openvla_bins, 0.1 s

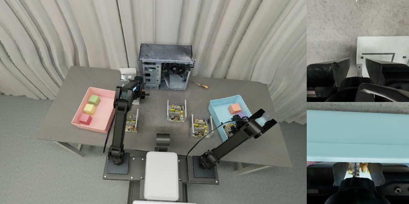R 584 204 1173, -9 22 97, -97 22 -14, 34. L -115 -31 1291, 2 34 94, -100 -5 4, 31. Camera 1146, 0 -51 -86

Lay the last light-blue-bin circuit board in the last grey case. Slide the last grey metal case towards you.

128 128 128 128 128 128 90 128 128 128 128 128 128 85
